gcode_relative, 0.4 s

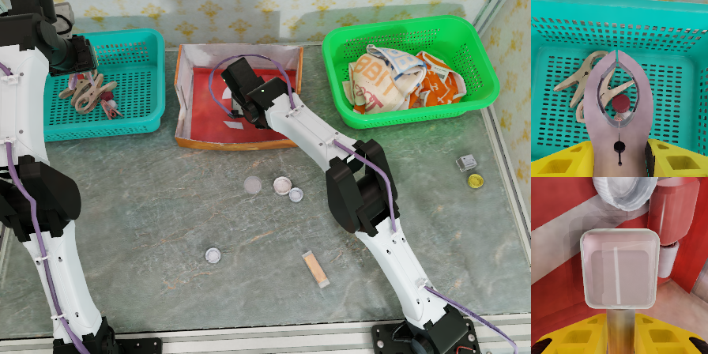R 541 -57 42, 58 -29 -76, 78 -7 62, 15. L 573 362 186, 51 9 -86, 17 -99 0, 32. Camera 1 -2 858, 39 -1 -92, -6 -100 -1

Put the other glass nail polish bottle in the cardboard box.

T1 G91 G1 X-0.8 Y-0.9 Z-7.1 A-0.4 B0.9 C0.0 S8.8
T2 G91 G1 X-2.3 Y-36.5 Z3.4 A0.2 B-0.1 C-2.5 S26.1
